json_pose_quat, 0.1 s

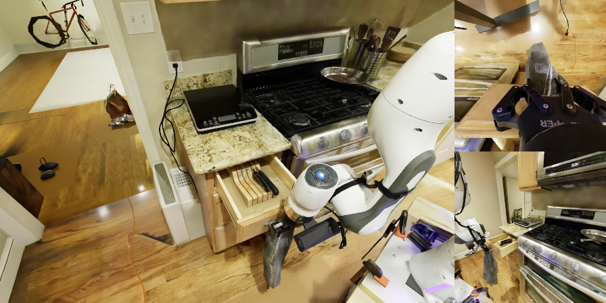R 381 198 -139, 14 -5 -99, 29 96 0, 60. Camera 213 589 561, 59 -48 -65, -64 -77 -2
{"arm": {"position": [0.381, 0.198, -0.139], "rotation": [0.076, 0.148, 0.986, -0.014], "gripper": 0.060}}

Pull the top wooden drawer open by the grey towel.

{"arm": {"position": [0.319, 0.214, -0.133], "rotation": [0.070, 0.147, 0.987, -0.010], "gripper": 0.021}}
